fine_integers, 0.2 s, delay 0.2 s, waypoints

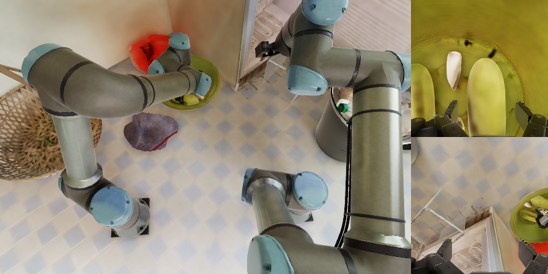R 369 -233 425, 48 0 -88, 0 100 -1, 87. L 526 78 46, -6 2 -100, -91 42 7, 77. Camera -184 16 991, 46 -2 -89, -8 -100 -2
36907,-23262,42498,-80,26458,-79,8747,52629,7843,4583,16721,-26093,-870,7740

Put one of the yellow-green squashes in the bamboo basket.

36907,-23262,42499,-80,26458,-79,8749,52543,7861,3492,16705,-26074,-859,7760
